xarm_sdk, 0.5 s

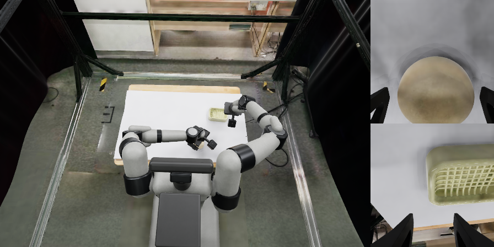R 523 -254 94, 35 6 -93, 7 99 9, 38. L 339 -69 26, 0 0 -100, -83 56 0, 89. Camera -193 -22 1206, 49 3 -87, 4 -100 -1
right.set_servo_cartesian([523.0, -254.2, 93.7, 174.4, 20.2, 174.1])
right.set_gripper_position(363)
left.set_servo_cartesian([338.7, -68.6, 25.7, -179.8, 0.1, -124.0])
left.set_gripper_position(843)

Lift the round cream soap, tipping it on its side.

right.set_servo_cartesian([522.9, -256.2, 93.8, 175.0, 20.2, 174.2])
right.set_gripper_position(375)
left.set_servo_cartesian([338.0, -69.6, 25.2, -179.8, 0.0, -124.2])
left.set_gripper_position(848)
